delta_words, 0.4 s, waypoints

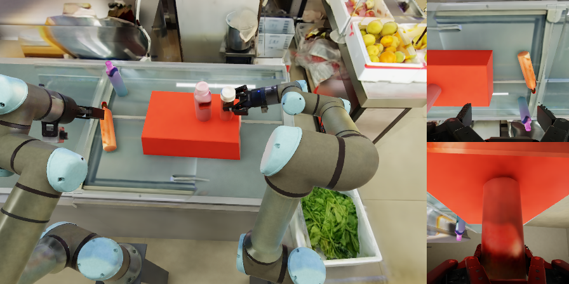R 47 820 699, -94 34 6, -4 6 -100, 54. L -387 617 480, 4 86 51, -100 1 7, 87. Camera 1056, 0 85 53, 100 0 0

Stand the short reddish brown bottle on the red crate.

R down 2 away 1 tipaway 0 close 40 L open 1
